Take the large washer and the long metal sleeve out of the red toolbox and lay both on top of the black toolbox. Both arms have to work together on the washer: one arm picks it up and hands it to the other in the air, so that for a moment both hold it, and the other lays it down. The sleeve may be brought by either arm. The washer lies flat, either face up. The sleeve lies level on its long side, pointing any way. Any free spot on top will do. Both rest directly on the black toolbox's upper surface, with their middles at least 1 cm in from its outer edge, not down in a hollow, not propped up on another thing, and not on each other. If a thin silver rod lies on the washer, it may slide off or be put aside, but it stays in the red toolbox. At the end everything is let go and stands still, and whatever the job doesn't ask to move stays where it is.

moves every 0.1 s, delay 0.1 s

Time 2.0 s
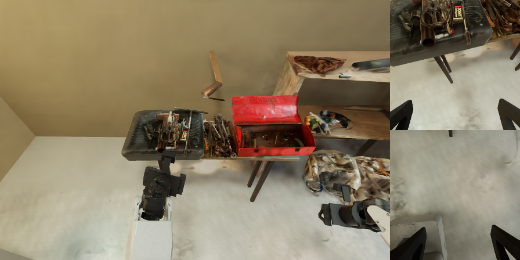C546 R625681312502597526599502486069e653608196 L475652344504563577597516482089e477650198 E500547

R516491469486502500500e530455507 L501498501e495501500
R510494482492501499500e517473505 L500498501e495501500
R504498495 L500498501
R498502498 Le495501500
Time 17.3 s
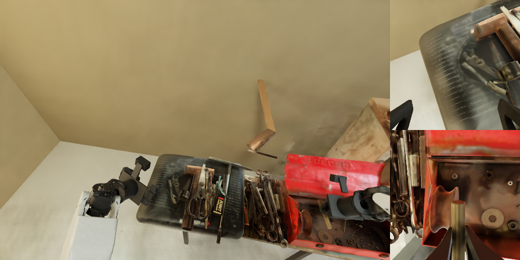C546 R605668319485595528599515500014e661590212 L450658338537572559579509440089e429648201 E500547

R425488522502477499490e477540538 L427509481489534503500e402461517
R415490526503474499490e473540551 L428508481489533503500e410459518
R404487533504471498490e474528571 L435505484491528502500e425463517
R392486538505467498490e473515591 L444503487492523502500e440467515
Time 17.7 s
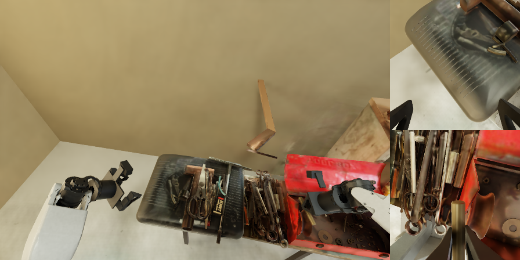C546 R589669321481595525598516515014e658596219 L436661333551576540559503419089e409640205 E500547

R380486541505463497490e470503611 L459501493495514502500e460477511
R365485544505458496490e463494631 L476498499498506502500e480488506
R351486547506453495490e454484650 L494498501
R336485551506447494490e442474668 L506500499
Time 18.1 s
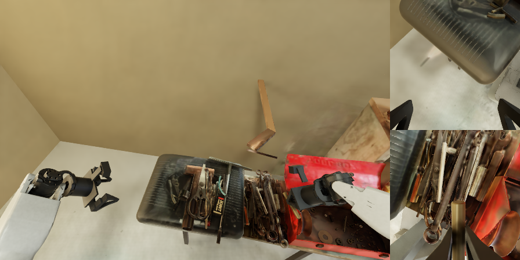C546 R577669325477594524595517526014e655599228 L423661332553579531549501413089e397634208 E500547

R323483555507442492490e428463685 L503503499e502500499
R308480558508437491490e412446702 L500504501e503495498
R294476564509431490490e393434716
R308476562509434489490e396433707 L499497500
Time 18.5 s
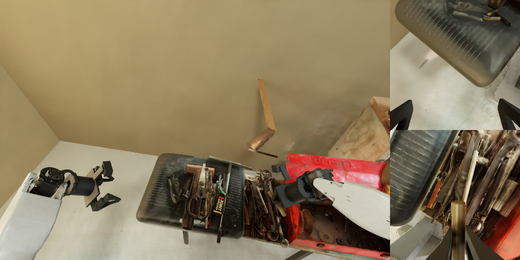C546 R569671325472594521592519535014e656602236 L429662330554579530548500412089e400636207 E500547

R294477566510429487490e376429716 L500502500e503495498
R307478561510431486490e379425705 Le503493498
R295476566511426485490e359422711 L500497500
R309479565512429484490e363425700
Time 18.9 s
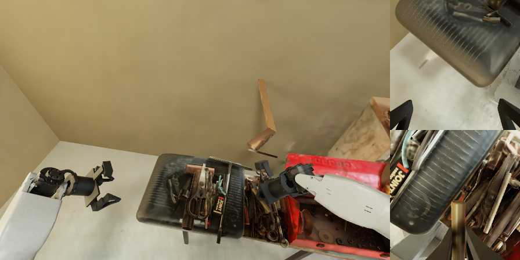C546 R554670328467593518587522545014e652600248 L429662330554579530548501412089e401635207 E500547

R299480570514424482490e343422703
R287481573515419481490e321418703
R303482569515423481490e329423688 Le501499500
R294487575516419480490e308425685 L501496500e498505500
